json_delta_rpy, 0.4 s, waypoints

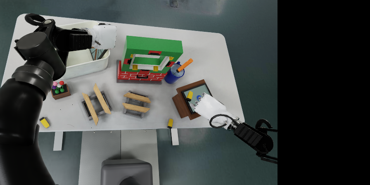R 353 -219 116, 4 -3 -100, 47 88 -1, 37, tips -65 118 176, -73 175 192, -67 123 143, -86 121 132, -107 126 124. L 589 209 168, 36 22 -91, 20 -97 -15, 23, tips 31 116 191, 33 175 200, 40 128 150, 61 130 141, 82 136 135. Camera 195 170 748, 31 -19 -93, 0 -98 20

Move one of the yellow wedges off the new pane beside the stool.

{"right": {"position": {"x": 0.8, "y": 0.7, "z": 0.2}, "rotation": {"roll": 0.0, "pitch": -0.2, "yaw": 0.2}, "grip": 0.00, "thumb": {"thumb_x": 2.3, "thumb_y": 6.6, "thumb_z": -2.2}, "index": {"index_x": 1.0, "index_y": -10.6, "index_z": -0.5}}, "left": {"position": {"x": 0.2, "y": -0.2, "z": 0.3}, "rotation": {"roll": -0.1, "pitch": 0.2, "yaw": -0.1}, "grip": 0.31, "thumb": {"thumb_x": 0.0, "thumb_y": 0.8, "thumb_z": -0.1}, "index": {"index_x": 0.0, "index_y": -0.2, "index_z": 0.0}}}
